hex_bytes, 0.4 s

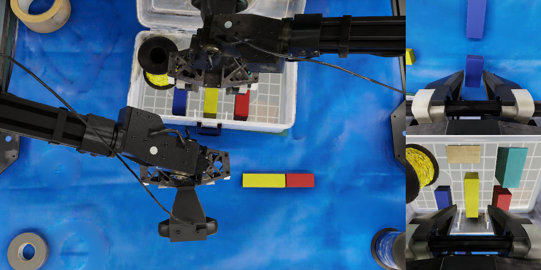R 16 699 243, 1 100 0, 100 -1 -8, 51. L -34 741 87, -3 100 1, -100 -3 -7, 26. Camera 787, 0 98 21, 100 0 0

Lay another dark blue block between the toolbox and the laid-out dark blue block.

8008008008008008002EF8017FB80B800800800C87
